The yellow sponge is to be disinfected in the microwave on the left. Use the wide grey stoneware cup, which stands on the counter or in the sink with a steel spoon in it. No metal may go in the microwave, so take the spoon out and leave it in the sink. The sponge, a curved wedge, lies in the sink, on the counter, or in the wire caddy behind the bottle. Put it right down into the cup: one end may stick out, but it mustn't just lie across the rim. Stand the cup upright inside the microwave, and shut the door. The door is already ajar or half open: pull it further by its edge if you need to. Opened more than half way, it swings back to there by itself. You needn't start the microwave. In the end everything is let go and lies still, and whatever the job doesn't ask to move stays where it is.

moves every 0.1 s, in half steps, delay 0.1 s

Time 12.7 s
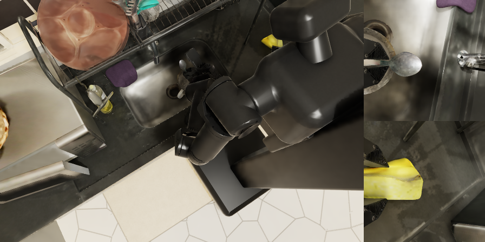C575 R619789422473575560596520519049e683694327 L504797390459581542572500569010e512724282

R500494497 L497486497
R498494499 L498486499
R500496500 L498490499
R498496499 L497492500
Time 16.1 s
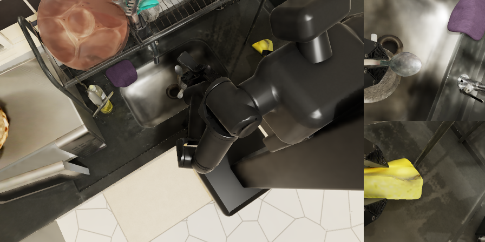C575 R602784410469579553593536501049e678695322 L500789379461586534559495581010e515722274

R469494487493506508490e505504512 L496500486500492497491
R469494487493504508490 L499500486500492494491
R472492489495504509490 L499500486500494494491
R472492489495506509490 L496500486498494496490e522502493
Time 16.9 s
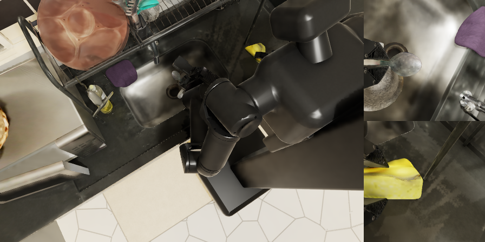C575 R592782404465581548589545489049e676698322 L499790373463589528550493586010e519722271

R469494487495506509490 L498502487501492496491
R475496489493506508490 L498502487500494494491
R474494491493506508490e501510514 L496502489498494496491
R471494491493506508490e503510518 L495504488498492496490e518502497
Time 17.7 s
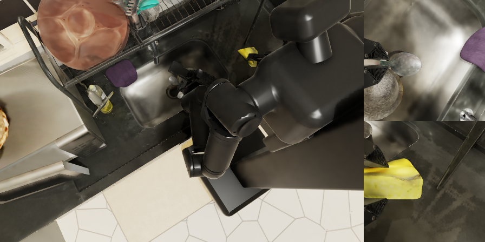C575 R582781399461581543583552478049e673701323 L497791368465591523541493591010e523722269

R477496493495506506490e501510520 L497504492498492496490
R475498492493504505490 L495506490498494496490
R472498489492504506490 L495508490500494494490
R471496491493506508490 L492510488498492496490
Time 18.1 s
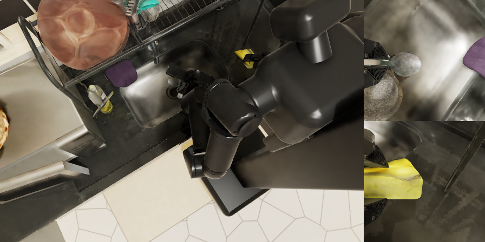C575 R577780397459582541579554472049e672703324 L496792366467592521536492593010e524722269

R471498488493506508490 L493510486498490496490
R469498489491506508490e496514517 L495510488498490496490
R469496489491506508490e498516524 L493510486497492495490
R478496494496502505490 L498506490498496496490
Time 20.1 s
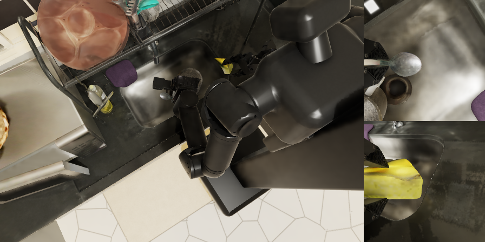C575 R550779388447582523558555440048e659716333 L488803356480598507509495599010e521722270

R468500494489506506490 L485512493497492495490
R477500499493504505490e492512528 L493510496498494496490
R477500496490504505490e494514537 L491510498500494494490
R474500499490502505490 L493512496498492493490e483498504
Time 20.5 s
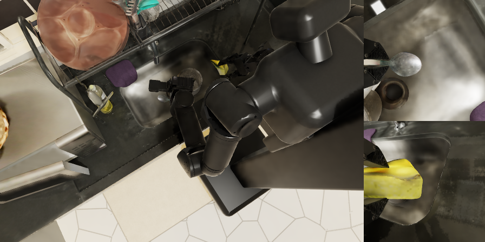C575 R545779387445581519553552433048e656718335 L487805354484599505504496600010e520722271

R467500498488504505490 L488512495498492493490e481498507
R467500498488506505490 L487512494498494493490
R469500499488506505490e479514530 L487512494498492493490
R470502501486506504490e484516539 L485510495498492493491
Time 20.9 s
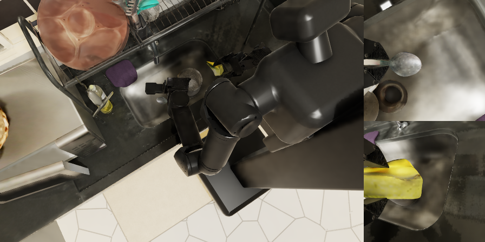C575 R539779385442581513549547426048e651720338 L485807353489599502499497600010e517722273

R469500502489504504490 L487510497498492493490
R467500501488504505490 L487510497499492492490
R469502497485504505490e478512529 L489512498499490492490e478498507
R473502503487504502490e483510538 L487510497498492493490e478496507
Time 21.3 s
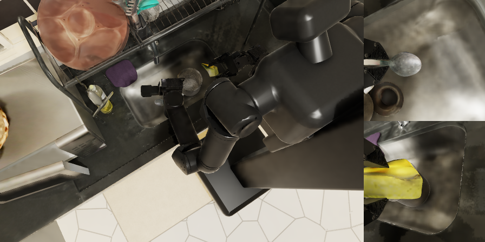C575 R533780384440580506545540420048e647723343 L483810352495600501492498600010e515723274

R472500505490504502490 L486508498498494493490
R470500501487504502490 L487506500499494492490
R469500499485504503490e475510532 L486506498501492490490
R469500505485506503490e477508541 L486506498501492490490
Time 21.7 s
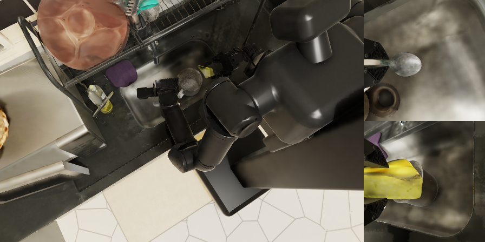C575 R528780383439579500542532415048e642725347 L481811352502600501488499599010e512722276

R474500506490504502490 L486506498498494493490
R473500503489504501490 L489506501499494492490e474494506
R472502499486504501490 L489504504502494491490e470492504
R470500504486504501490e475504542 L483504498501494493490
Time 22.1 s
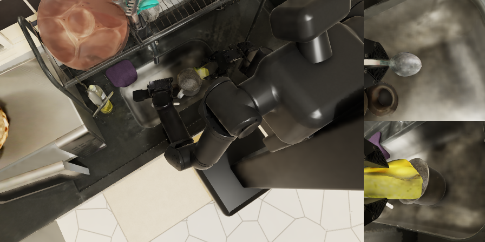C575 R522780382438578494540525412048e637726352 L479812352509600501483500599010e509722278

R475502505487504500490e479504548 L489504501501494493490
R477500509493502499490 L489504501501494493490
R483500504494502500490 L492502501500496494490
R484500500492502501490e487500531 L490502502501496496490e476490500
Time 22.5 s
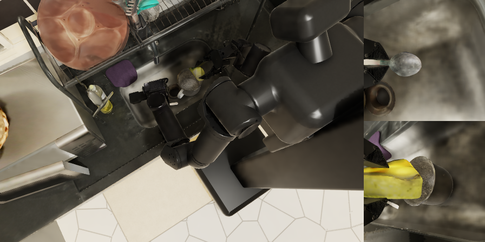C575 R518780382438578489538518409048e633727358 L478813352514599502479501598010e506721278

R485502503491504498490e487500539 L492502503501496496490e473490498
R484500510494502498490 L490502496500498497490
R483500504494502500490 L493502499501498496490
R487500502493502499490 L494502500501498496490
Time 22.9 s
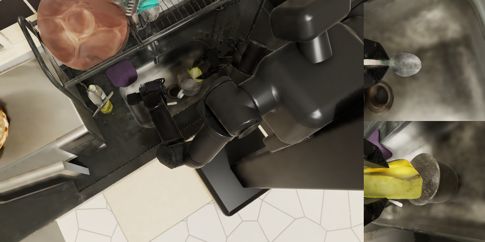C575 R515781382438577485537511408048e630726363 L477813352517598504477501597010e503720279

R489500504494502498490e491498532 L492502501501496496490
R488500505496502499490e493496539 L493500502
R491500508498500499490 L493500502e479490497
R493502505 L496500502500498497490e476488498
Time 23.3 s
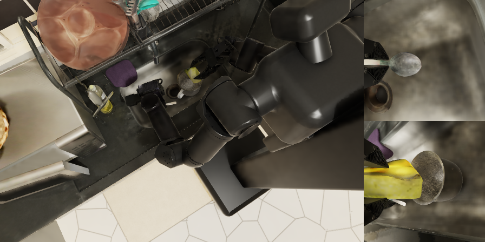C575 R512781382439577483536507407048e628726366 L476813353520598505475500597010e501719279

R493502502496502499490 L494502498500500497490
R494500500e498496524 L494502500
R495500503e499494531 L496502502501498498490
R495500509498500499490 L496502502501496496490
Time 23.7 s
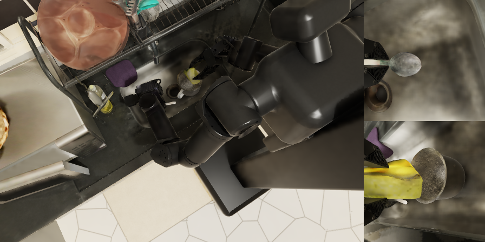C575 R511781381439577481535505406047e627726368 L476814352521598505475500597010e498718279

R492500503 L496502502502496494490e479490500
R492502503496502499490 L495500503502496494490e477488499
R490500502 L490502496501496496490
R492500503496502499490e492494528 L492502501502496494490
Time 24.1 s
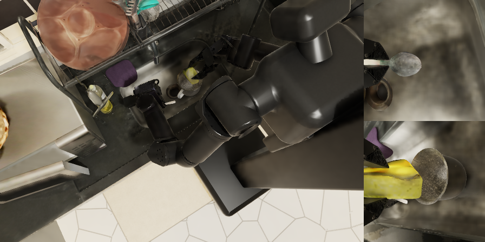C575 R510781381439577479535502406047e625725371 L475814353524597507472500596010e497717279

R492500503494502498490e492492533 L494502500502496494490
R498502511 L492500501
R499502507 L494500500
Le486492498
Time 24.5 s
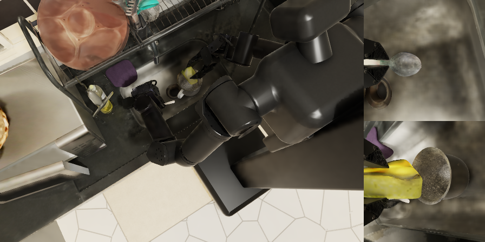C575 R508781381439576478534500406047e624725374 L474814353526596508471500596010e496716280

Le487492497
L497500497
hold
hold
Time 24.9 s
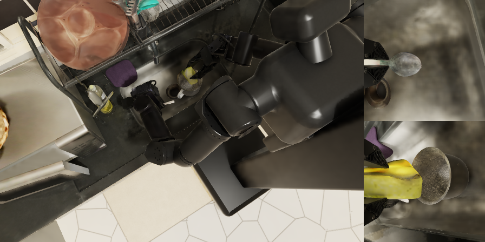C575 R508781381439576478534500406047e624725374 L474814353526596508471500596010e494716279

hold
hold
hold
hold
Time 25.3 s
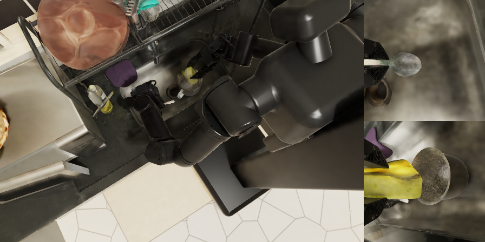C575 R508781381440577478534500406047e624725374 L474814353526596509471500596010e494716280

R500512500 L498508499
R500524500 L498518499
R500530500 L500522500
R501520498 L502516501
R500518500 L503514503
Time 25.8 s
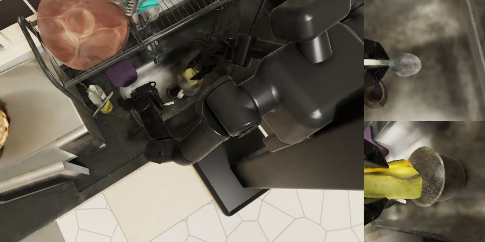C575 R509786382440577478534500406047e624725374 L474818352526596508470500595010e494716281

R497522500 L502516501
R500530500 L503518500
R501528498 L502516501
R501528498 L503516503
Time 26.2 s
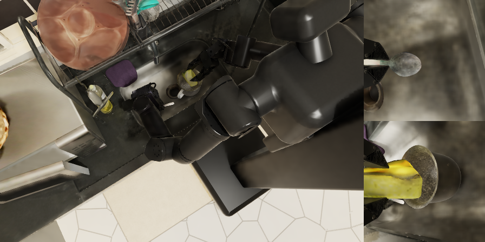C575 R509791382440577478534500406047e624725373 L473821352526596508470500595010e494716283

R500528500 L503518503
R498526499 L502518501
R498524499 L502516501
R498516499 L503510503
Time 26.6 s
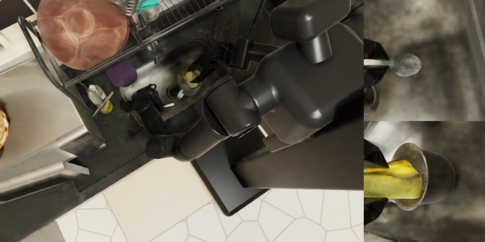C575 R509797382440577478534500406047e624725373 L473824352526596509470500595010e494717285

R500514500 L503510503
R498514499 L503510503
R498516499 L502510501
R498516499 L503510503
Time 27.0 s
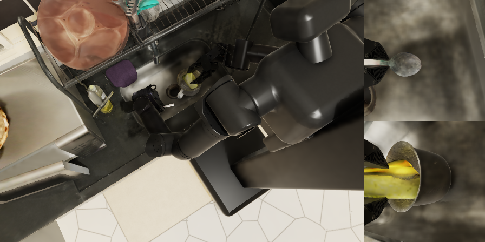C575 R509800382440577478534500406047e624725373 L473826352526596509470500595010e494717286

R498514499 L502510501
R497510500 L504508501
R497508500 L503508503
R497508500 L504508501
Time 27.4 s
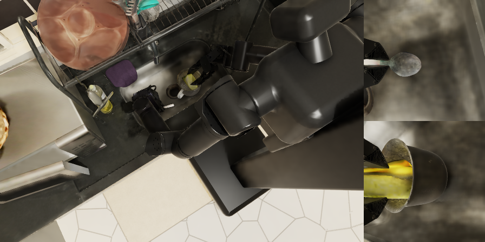C575 R510803382440577478534500406047e623725372 L473828352526596509470500595010e494717288

R497506500 L503506503
R496504499 L502506501
R494504500 L503506503
R496504502 L504506501
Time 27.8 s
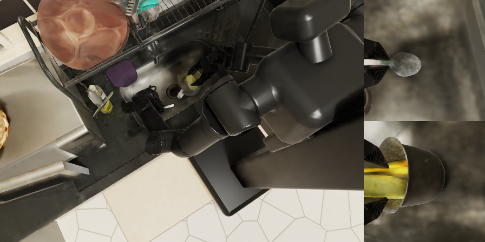C575 R510805382440577478534499406046e623725372 L473829352526596509470500595010e493717289

R496504502 L504508501
R496504502 L502508501
R496506502 L503506503
R496506502 L503506503
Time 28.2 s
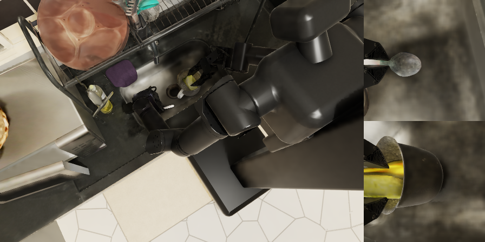C575 R510807382440577478534500406046e622725372 L473830352526596509470500595010e493717290

R496504502 L504506501
R494504500 L504506501
R494502500 L503506503
R494500500 L503504503
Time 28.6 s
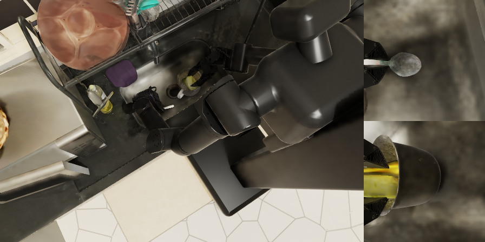C575 R510808382440577478534499406046e622725372 L473831352526596509470500595010e493717291

R494496500
R494496500 L503500503
R496496502 L504500501
R496496502
R497496500
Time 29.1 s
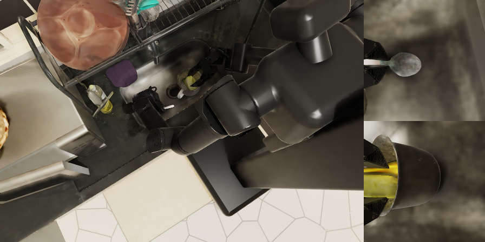C575 R510808383440577478534500406046e622725372 L473831352526596509470500596010e493717291

hold
hold
hold
hold
R500500500500500500523 L500500500500502500540
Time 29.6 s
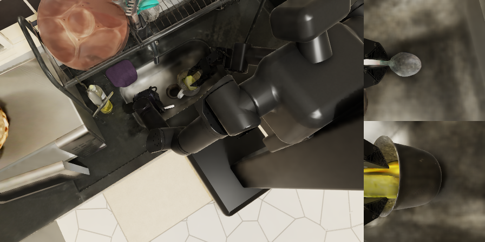C575 R509808383440577478534500406046e622725372 L473831352526596509471500596010e493717291

R500500500500500500523 L500500500500502500540
R500500500500500500520 L497500500500500500540
R500500500500500500508 L498502499500500500540
L498500499500500500528
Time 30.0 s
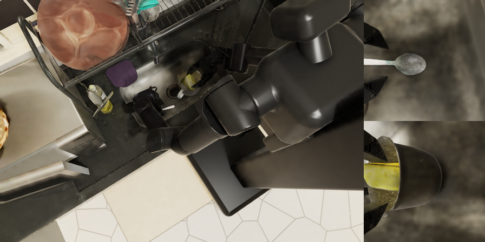C575 R509808383440577478534500406067e622725372 L473832352527596508471500596056e493717291

L500500500500500500518
L500500500500500500507
hold
hold
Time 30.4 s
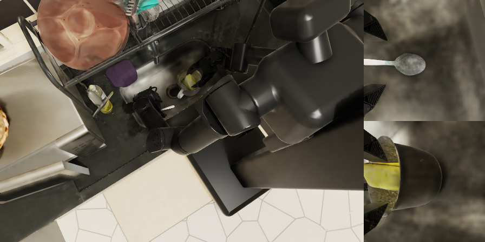C575 R509808383440577478534500406067e622725372 L473832352527596508471500596073e493717291

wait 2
R509486502 L497480497
R518472507 L494460498
R529468512 L487448491498500506500
R536468513 L483446483496500507500
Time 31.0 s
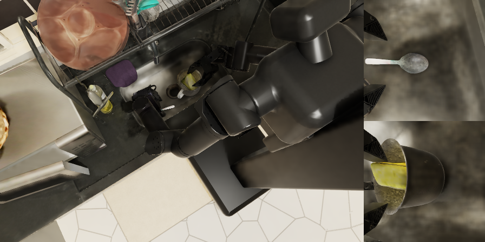C575 R512803384439576478534500406067e626725373 L472825352525596507471500596073e493716286

R541464514 L483446477496498510500
R542462515 L475450471494498513500
R548462518 L473456466493500518500
R554464517 L468458464493498520500
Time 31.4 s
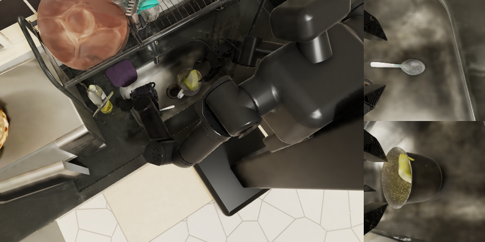C575 R519794386439576478534500406067e634724374 L467814348516599504470501595073e494715277

R547476516 L476470469494498516500
R535486512 L484480476495498512500
R529490506e525500487 L487484481496500510500
R529492506e522500484 L485484484499500510500
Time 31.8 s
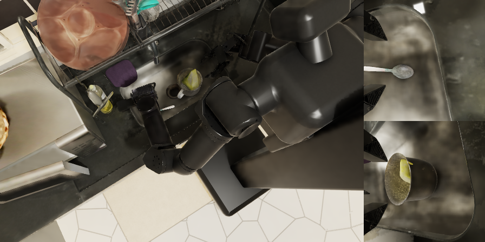C575 R527790389440577478534500406067e641723374 L463809343506600501469501595073e494712271

R524492505 L486486485498498509500e489484480
R522494506 L487488484499498507500e487482481
R520496507 L489488485499502507500
R520496504 L489488485499500507500
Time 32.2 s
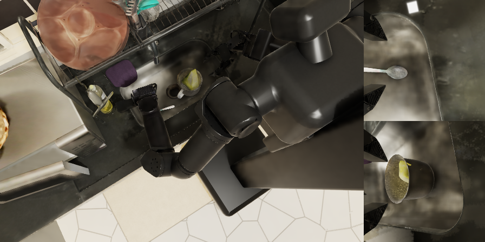C575 R530788390439576478534500406067e644723373 L461807340501600500468500595073e493710267

R517496504 L489488488499498507500
R516498503 L491490489499498507500
R516498503e509500487 L492492491
R514498502e509500487 L492492491499500504500e488484490
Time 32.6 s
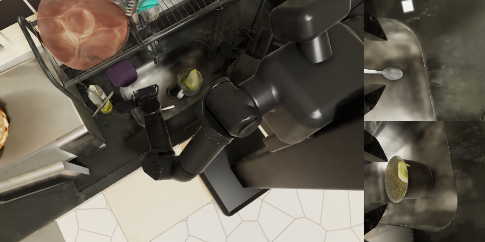C575 R533787391440577478534500406067e646723373 L459805339496600500467499595073e493709265

R510498501 L492492491e485484490
R507498501 L495494493499502504500
R510500501 L497496495
R510500501 L497496495500500503500
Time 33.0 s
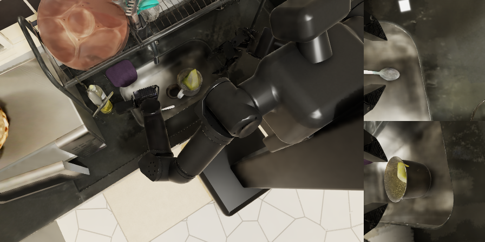C575 R534786392439576478534500406067e647723372 L458804337494600499468499595073e491707263

R510500501 L494494495
R510500501 L494494495502500504500
R508500499 L494494495500500506500
R510500501 L495496493e488486492
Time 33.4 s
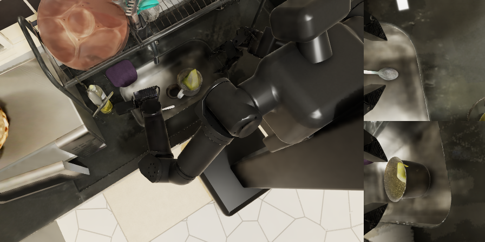C575 R535786392439576478534500406067e648722372 L457803337491600500468497595073e491706262

R510500501 L495494493500498503500e484484494
R510500501 L492492493
R508500499 L497494495500500503500
R510500501 L495496493499500504500
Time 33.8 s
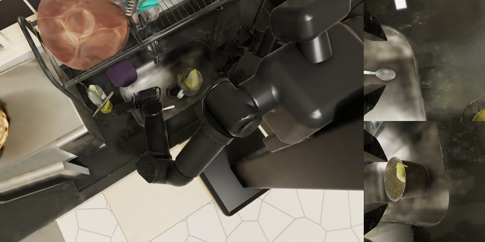C575 R537786393439576478534500406067e649722372 L456802336489599500467497594073e490704261

R507500501 L495496496
R506500500e501502490 L498498499
R504502498e501502490
hold
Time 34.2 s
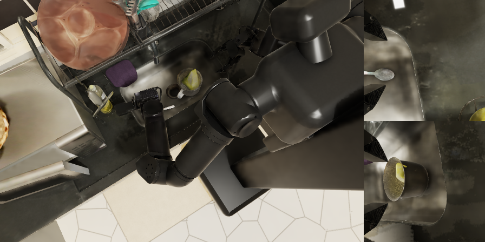C575 R537785393440577478534500406067e650722371 L455801335488599500467496594073e490704260

hold
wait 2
L486490483501498514500
L472482465502496525500
L474482448502496528500
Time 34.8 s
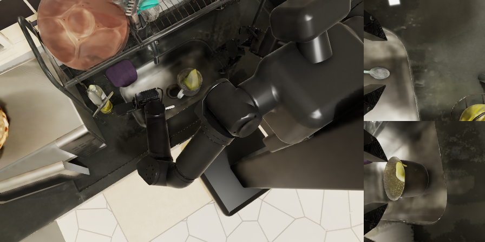C575 R538785393440577478534500406067e650722371 L451799333478598501466492594073e491703257

L470482440502496531500
L471482435501496530500
L474484435501496527500
L473484437501496527500
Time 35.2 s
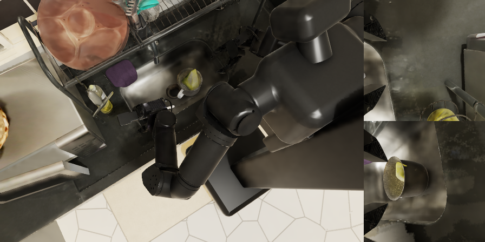C575 R538786393440577478534500406067e650722371 L444794322456590502466482592073e495699249

L473486434501496527500
L475490434500496524500
L478492431499496520500
L475492428496498520500e536492473
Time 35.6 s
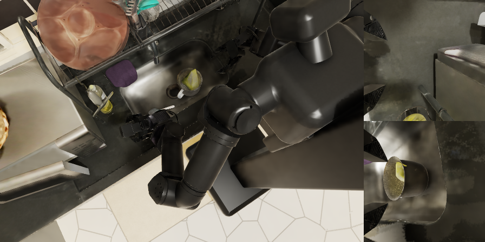C575 R538786393440577478534500406067e650722371 L437790310440580502468474591073e500695243

L472492428496498520500e538494475
L476496427497494519500
L473492427496496520500
L472492431493498518500
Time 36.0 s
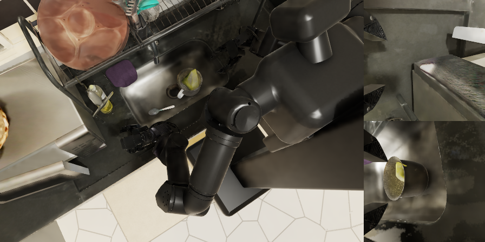C575 R538786393440577478534500406067e650722371 L431787298428570500472471591073e506694239

L470490431491498519500
L464484437491500519500
L464484437488500516500
L458478442487502518500
